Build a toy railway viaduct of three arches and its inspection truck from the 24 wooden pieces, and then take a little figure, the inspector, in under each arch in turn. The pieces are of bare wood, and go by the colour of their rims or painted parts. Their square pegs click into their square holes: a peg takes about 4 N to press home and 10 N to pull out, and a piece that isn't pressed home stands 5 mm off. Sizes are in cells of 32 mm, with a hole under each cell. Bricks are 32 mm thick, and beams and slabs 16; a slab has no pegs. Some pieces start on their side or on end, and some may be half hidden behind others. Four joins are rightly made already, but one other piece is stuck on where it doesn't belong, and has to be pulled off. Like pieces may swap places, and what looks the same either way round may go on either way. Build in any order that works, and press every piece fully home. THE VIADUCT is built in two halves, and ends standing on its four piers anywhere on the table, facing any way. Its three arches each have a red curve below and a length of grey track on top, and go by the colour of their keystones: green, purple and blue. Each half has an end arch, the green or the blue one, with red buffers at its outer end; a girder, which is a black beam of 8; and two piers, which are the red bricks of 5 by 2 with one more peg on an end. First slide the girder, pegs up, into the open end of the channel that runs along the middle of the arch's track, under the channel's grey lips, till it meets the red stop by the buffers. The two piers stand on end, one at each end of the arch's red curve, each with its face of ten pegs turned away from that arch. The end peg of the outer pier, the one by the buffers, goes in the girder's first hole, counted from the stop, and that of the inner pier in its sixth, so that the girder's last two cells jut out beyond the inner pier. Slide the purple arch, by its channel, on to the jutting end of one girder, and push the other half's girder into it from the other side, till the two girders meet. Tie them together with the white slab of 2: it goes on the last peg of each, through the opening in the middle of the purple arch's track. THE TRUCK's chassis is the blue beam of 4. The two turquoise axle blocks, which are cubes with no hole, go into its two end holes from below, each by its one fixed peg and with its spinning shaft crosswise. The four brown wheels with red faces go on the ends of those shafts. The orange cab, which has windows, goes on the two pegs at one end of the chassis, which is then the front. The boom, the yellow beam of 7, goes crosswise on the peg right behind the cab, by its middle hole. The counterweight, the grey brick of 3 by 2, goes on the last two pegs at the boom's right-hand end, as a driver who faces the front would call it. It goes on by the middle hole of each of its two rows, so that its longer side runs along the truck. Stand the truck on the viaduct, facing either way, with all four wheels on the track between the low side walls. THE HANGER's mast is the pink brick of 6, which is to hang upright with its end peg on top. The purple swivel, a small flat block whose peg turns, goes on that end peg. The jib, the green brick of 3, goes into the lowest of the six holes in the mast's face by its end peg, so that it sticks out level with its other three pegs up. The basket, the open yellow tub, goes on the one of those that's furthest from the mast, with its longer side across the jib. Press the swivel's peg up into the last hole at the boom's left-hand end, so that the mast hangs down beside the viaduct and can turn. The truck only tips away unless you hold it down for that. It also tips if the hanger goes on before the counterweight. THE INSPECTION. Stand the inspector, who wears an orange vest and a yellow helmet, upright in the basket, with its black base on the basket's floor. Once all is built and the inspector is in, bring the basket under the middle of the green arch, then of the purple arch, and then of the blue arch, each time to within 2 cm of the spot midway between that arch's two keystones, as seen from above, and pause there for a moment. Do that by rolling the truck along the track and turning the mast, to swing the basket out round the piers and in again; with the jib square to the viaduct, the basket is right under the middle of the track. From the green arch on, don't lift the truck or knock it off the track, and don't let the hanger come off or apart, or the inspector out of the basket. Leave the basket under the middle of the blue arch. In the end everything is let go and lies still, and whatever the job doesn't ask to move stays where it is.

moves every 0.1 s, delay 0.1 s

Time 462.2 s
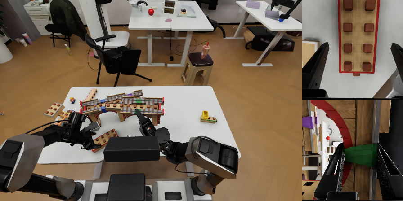C551 R485633341445488583496401484038 L429687327540588527558499419084

R503488499503500502490
R502490499
R501493500
R500497500
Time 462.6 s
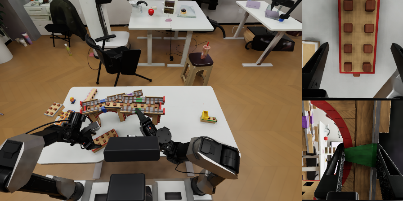C551 R486630340446485583498402481038 L429687327540587528558499419084

hold
hold
L502506502
L504511503
L507517503500500499500
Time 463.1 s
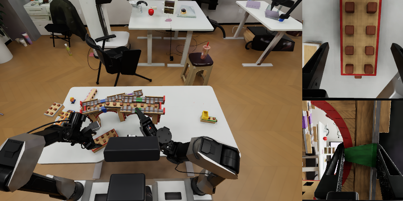C551 R486630340446485583498402481038 L429688328540587529558500418084

L507518504
L505515502
L505512501
L505510501
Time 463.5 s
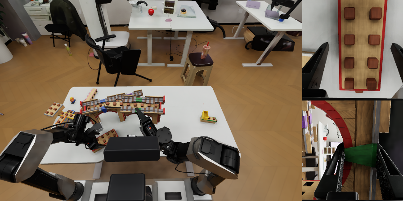C551 R486630340445485583498402481038 L432694330541586529558500418084

L504509501
L503508501
L502507501
L502507500
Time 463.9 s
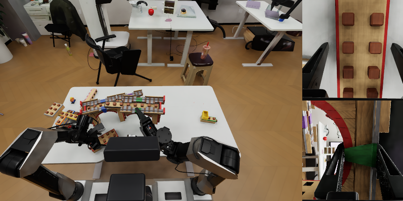C551 R486630340446485583498402481038 L433697331542586529558499418084

L502507501
L502506500
L501504500500500501460
L500501499500500501460
